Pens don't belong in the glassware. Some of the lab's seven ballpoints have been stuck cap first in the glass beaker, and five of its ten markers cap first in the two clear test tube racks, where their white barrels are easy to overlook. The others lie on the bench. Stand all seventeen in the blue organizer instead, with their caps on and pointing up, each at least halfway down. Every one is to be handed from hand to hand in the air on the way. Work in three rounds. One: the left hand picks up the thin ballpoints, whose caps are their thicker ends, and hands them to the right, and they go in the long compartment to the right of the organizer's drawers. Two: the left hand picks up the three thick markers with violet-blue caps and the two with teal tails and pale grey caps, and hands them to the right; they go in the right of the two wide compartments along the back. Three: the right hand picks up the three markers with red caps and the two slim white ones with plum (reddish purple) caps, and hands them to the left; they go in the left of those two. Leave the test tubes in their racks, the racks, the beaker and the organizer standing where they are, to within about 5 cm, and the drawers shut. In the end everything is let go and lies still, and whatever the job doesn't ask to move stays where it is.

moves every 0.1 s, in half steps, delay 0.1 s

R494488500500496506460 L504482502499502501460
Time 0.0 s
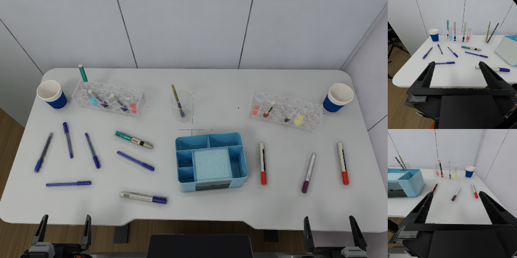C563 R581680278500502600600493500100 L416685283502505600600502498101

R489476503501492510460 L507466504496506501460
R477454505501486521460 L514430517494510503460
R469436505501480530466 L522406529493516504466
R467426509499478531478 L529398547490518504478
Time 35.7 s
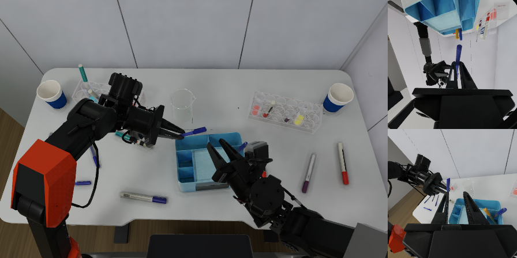C563 R510649316449507586580541544030 L493659326587548490519486597007

R489490497501500510500
R489490497501500510500
R490490496500502511500
R489488494500502511500
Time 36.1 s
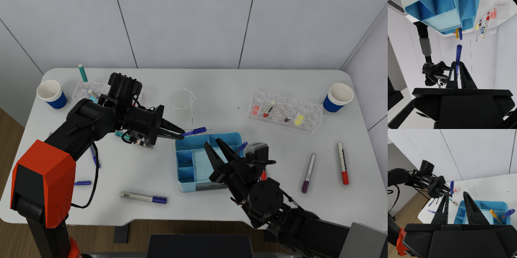C563 R508646315450502586577547544030 L493658326587548490519486597007

R490492496501500507500
R492494497
R496500498
hold
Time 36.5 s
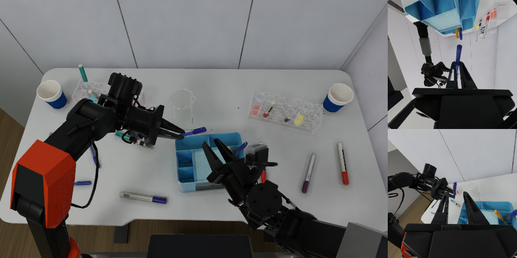C563 R507645315450500587575550543030 L493658326587548490519486597007

hold
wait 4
R496500507
R491498514
R482498528
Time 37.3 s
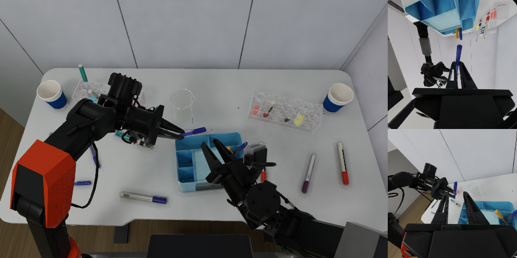C563 R506645315450500587575550544030 L493658326587548490519486597007

R479498539497500500500
R481502541
R484500535
R488500525
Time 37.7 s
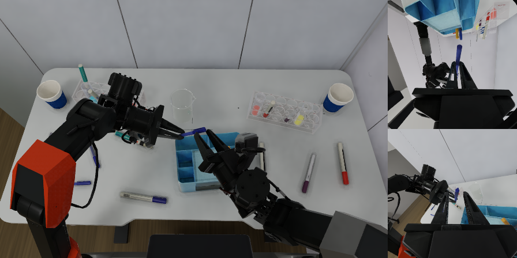C563 R502645321450501586575550543030 L493658326587548490519486597007

R492500518
R497500508500500500470
R500498503500500500470
R501498501500500500484
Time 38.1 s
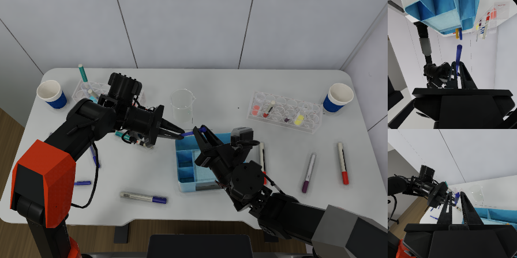C563 R501645324450501587575550543013 L493658326587547490519486597007

R500498503500498500492
R501498501500498500492
R500498500500500500492
L500500500500500500520
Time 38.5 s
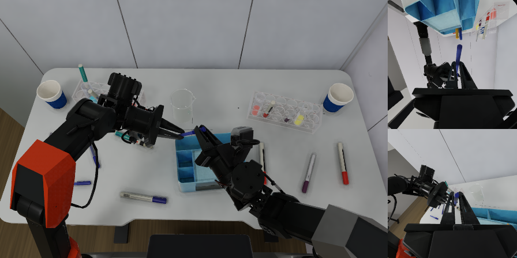C563 R501645324450501586575550543009 L493658326587547490519486597007

L500500500500500500521
L500500500500500500514
hold
hold
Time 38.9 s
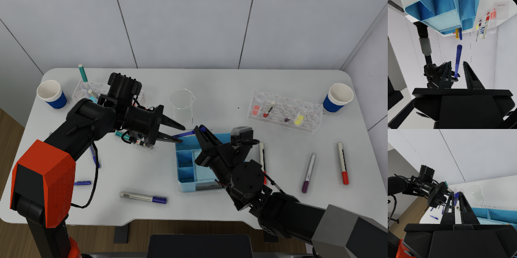C563 R501645324450501586575550543009 L493658326587547490519486597026

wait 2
L484490501
L467482503
R507498499 L443488504505504509500
R513496496497502497492 L429500501512508519500
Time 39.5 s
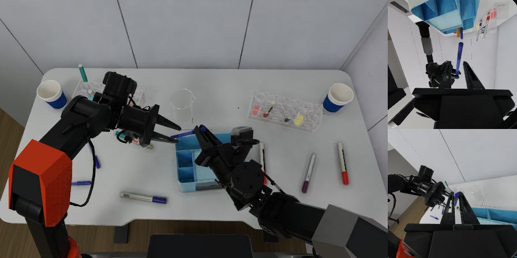C563 R501645324450501586575550543009 L488657325587549488521485597026

R511494495 L440506504508506517500
R526484489496502496492 L445516500509508519500
R540480484493504493492 L438528493515512524500
R536476485494504497492 L453522495509508519500
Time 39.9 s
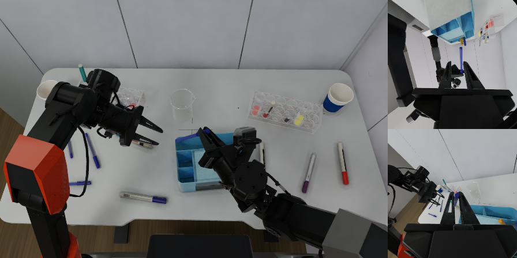C563 R504645323451507587578548540009 L476660324578561487532479593026

R544472483493506496492 L453522495509508519506
R557478479488508487492 L444530490514512523506
R551474481492508491492 L452524493509508519500
R556468483492506494492 L452524493509508519500
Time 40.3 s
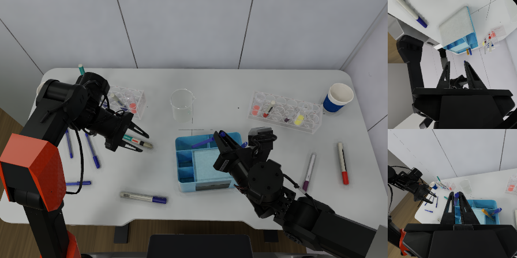C563 R513642319455516588583545534009 L466665322567573487542477588031

R564482483486508488492 L442528492514512523500
R558480486490508493492 L449524493511508520500
R560484493492506494492 L449524499511508520500
R568504502486508488492 L443532501516514523500
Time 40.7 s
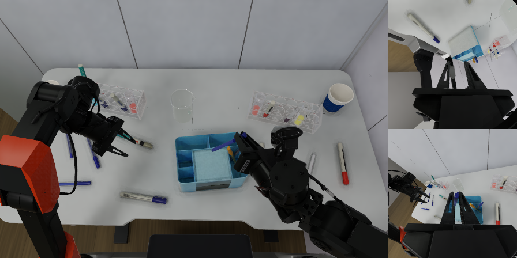C563 R524638316460526588587542527009 L456671321555583489552476582031

R556504504490508490492 L455526505511508517500
R541518519492506491492 L455526507509508519500
R533540535488506487492 L445532511514514523500
R527544535488508487492 L453528512512510519500
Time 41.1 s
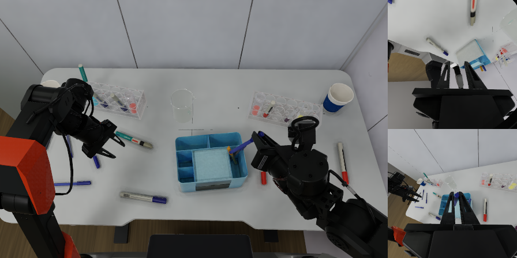C563 R534641318466535587590538520009 L446677322541591493563477574032

R518550530489508488492 L453528514512508519500
R514556526489506488492 L446534519516512523500
R511546520489504491492 L457526516511508517500
R505536511492504494492 L459528517509508519500
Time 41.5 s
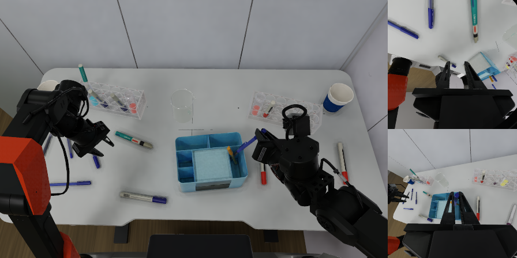C563 R537650323473544586594532513009 L437683326527596500572479566032

R500526506496502496492 L448534527515514524500
R500518503 L458528520511510517500
R499512501 L458530520511508517500
R500506500 L453534529515512524500
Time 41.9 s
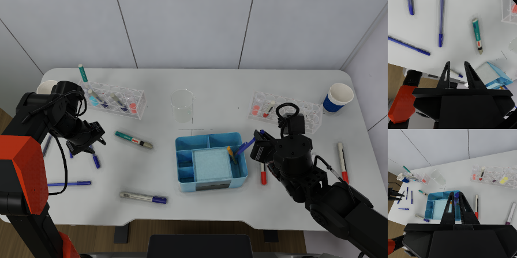C563 R538654325475547585595530511009 L428689331514599507580484558032

L461528523511508520500
L468524519508508514500
L468522519508508514500
L470522518508506514500
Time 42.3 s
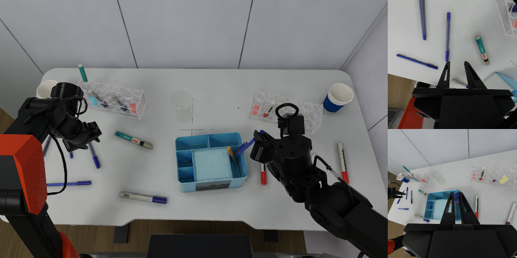C563 R538654324475547585595530511009 L421694336502599515586491550032

L476518515508506512500
L481514512505504509500
L483512508504502507500
L486510508503502506500
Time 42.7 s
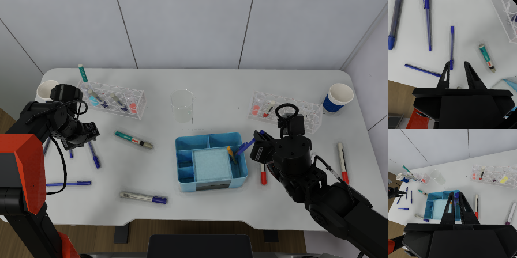C563 R538654324475547585595530511009 L417697339495598521589495546032

L487510507503502506500
L487508510503502506500
L487510507503502506500
L489508505503502506500
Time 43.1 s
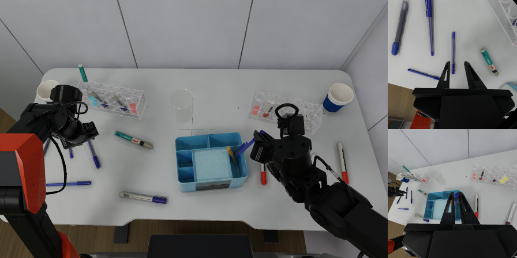C563 R538654324475547585595530511009 L414698341492597523590497544032

L493506501
L496502501
hold
hold
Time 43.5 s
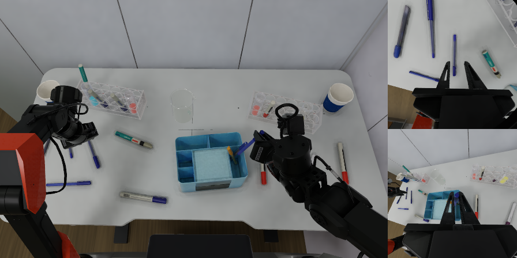C563 R538654324475547585595530511009 L414699341490597524590498543032

hold
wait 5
R499510499 L497510500
R497518500 L497518500
R496544498 L494540500
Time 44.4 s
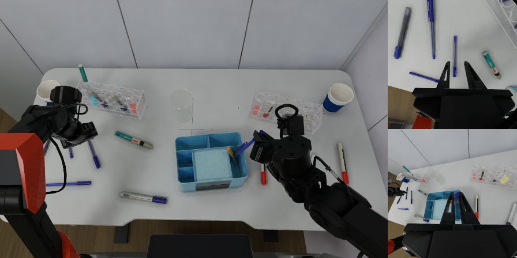C563 R538655325475547585595530511009 L413700341490596525590498543032

R493562498 L493554501
R492578497 L496556498
R490580496 L497550497
R490576496 L500534500
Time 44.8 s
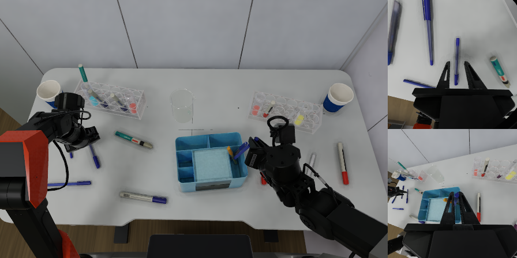C563 R536666325475546585595530512009 L412709342490596525590498543032

R492572494 L499524499
R493560496 L500510500499500499469
R494552497 L500504497499500499469
R496536498 L501504499497500500483
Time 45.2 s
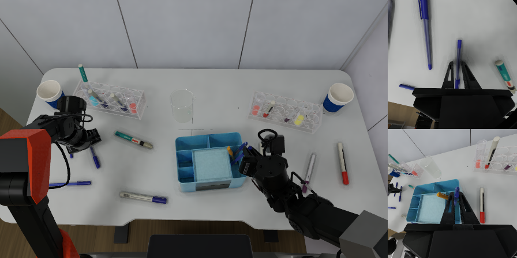C563 R534678324475547585595530512009 L411712343489596525590499544012

R499526499 L503504497499502499495
R499512499 L503504497499502499495
L503504497499500499495
R499500499499502501514 L503486497
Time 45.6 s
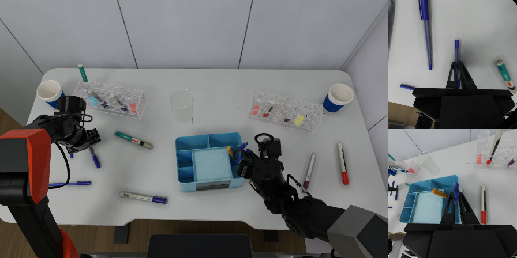C563 R534683324475547585595529512009 L411712343489596524590499543007

R500498500499502501512 L506470497
R500498500500500500509 L520446500497492489495
L535430505500486480495
L528440509503490486495
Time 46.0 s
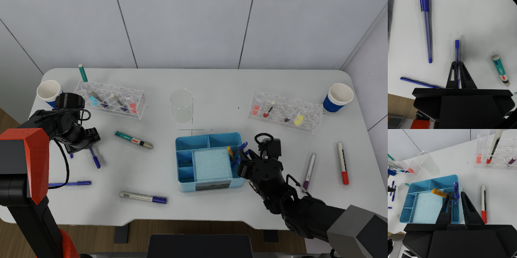C563 R534683324475548584595530511019 L413709341493598520589498546007

L537446507502492484495
L552446503498488477495
L549450503499488482495
R502488493 L552454503499488482495
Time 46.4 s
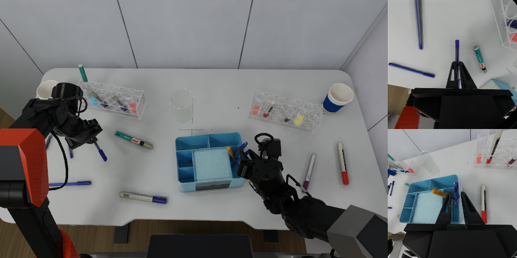C563 R534683324475548584595530511019 L421698341506598517582485555007

R503478486 L561452500498488477495
R502472484 L554456501499490482495
R486452480510502507500 L562452501499488479495
R472434474518504510500 L578444498496484473495
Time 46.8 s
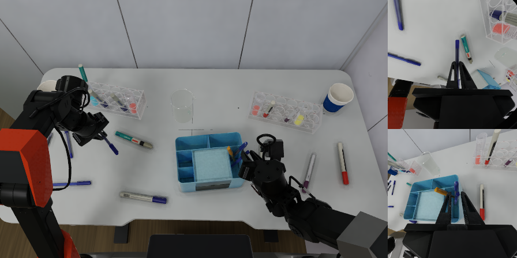C563 R535679322476547585595530510019 L432690340519597515573476564007

R447432479524502513500 L575446498498486474495
R434444489524500513500 L564452497499488479495
R431460494520500512500 L555456497498488480495
R431466497520502512511 L557456499499490479495
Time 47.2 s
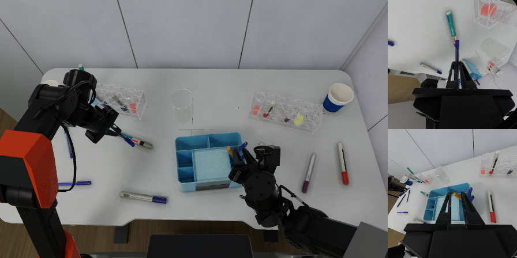C563 R526667319476531592593536512019 L445681339534593514559467574007

R428466500522502512511 L559454499499490479495
R426468501522502512507 L558456497500490480495
R429470501521502510500 L560456496500490480495
R428470500521502510500 L558454494499488479495
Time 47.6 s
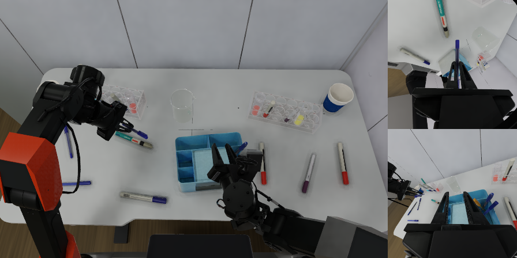C563 R513660319477514596590541515030 L456674339546588515547462580007

R429470501520502512500 L558452494500488480495
R429472501520502512500 L554454496500490480495
R438474501518504510500 L550458494502492482495
R448482500515502507500 L541464497502494484495
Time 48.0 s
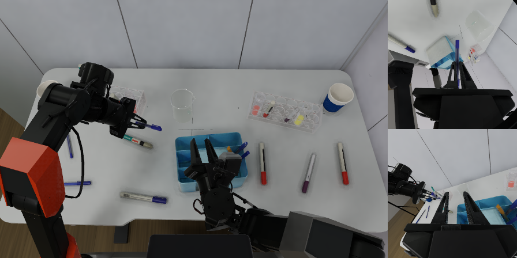C563 R500653320479498598587546519030 L467667338556581517533459585007

R459484500511502506500 L534468495502496487495
R470488501508502506500 L527476496500496492495
R475488499508500506500 L523478495502496493495
R479492501507500504500 L520478495504498493495
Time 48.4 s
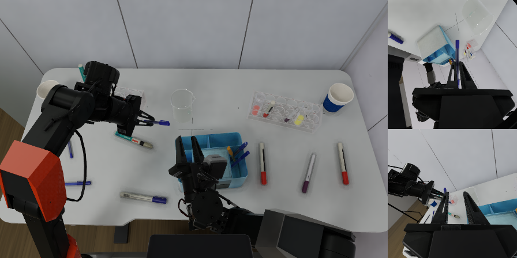C563 R493650320481489598585548522030 L472663338561577518526459587007

R482494501506502503500 L517480495503500494495
R483494500 L514484495500498494495
R483494500504500502500 L516484496500498494495
R484494498506500503500 L516484496503498494495
